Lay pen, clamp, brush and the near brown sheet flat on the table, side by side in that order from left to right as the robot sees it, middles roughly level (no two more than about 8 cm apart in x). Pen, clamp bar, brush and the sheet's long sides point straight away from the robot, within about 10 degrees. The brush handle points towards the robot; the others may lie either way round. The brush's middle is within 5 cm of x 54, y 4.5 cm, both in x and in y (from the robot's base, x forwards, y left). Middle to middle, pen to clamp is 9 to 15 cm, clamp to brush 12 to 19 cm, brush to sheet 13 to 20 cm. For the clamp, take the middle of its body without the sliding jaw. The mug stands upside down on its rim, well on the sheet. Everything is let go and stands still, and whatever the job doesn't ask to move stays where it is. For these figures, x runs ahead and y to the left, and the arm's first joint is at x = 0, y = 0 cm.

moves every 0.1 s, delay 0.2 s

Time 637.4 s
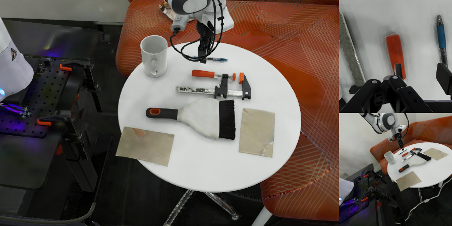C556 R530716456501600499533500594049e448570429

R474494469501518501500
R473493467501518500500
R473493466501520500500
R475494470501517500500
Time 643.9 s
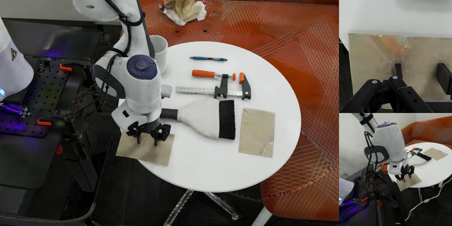C556 R483732382498600501599502485049e444566400

R501504498
R501504498
R500503499
R500503499
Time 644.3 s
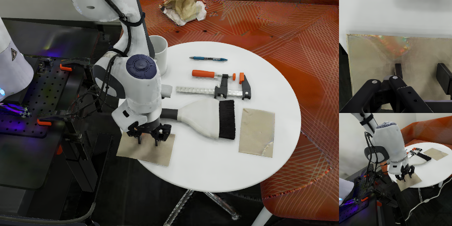C556 R484732382499600501599501485049e445566400

R499503499
R499503499
R499503499
R499503499
R499503499
R499503499
R499503499
R507502498
R515501498500499500500
R525502497500498500500
R532502496
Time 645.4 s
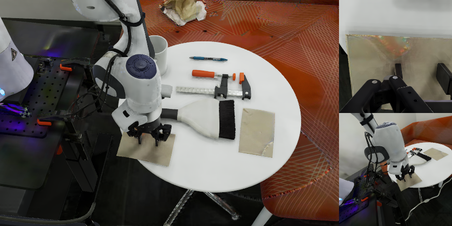C556 R485732381500600500599500485049e445567400

R534503495500497501500
R536503493499496501500
R534503491499496502500
R534503489499495502500
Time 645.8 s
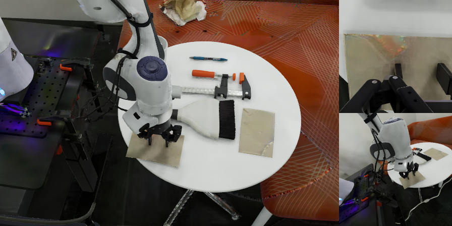C556 R493732380502600501599498486049e446568400

R534503487498495502500
R533503485498495502500
R532503483498495503500
R531503482498495503500
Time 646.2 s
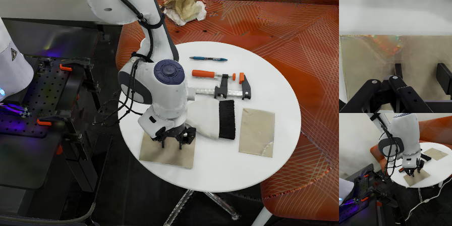C556 R504732378502600502599498488049e448571400

R523503485498496503500
R520503486498496502500
R516503487498497502500
R515503487498497502500
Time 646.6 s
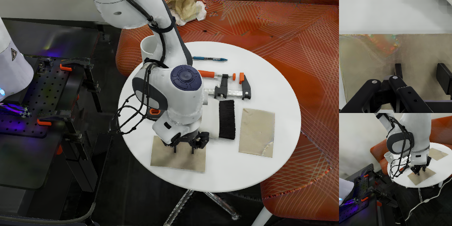C556 R512732374502600502600498491049e450575400

R513503488498497503500
R511503488498497503500
R510503488498497502500
R509503489497497502500
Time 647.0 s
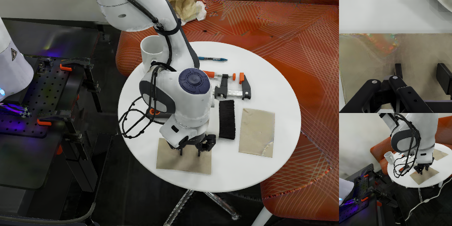C556 R517732372502600502600498492049e451577399

R508503489497497502500
R508503489498497503500
R505503490498497503500
R503503491498498502500
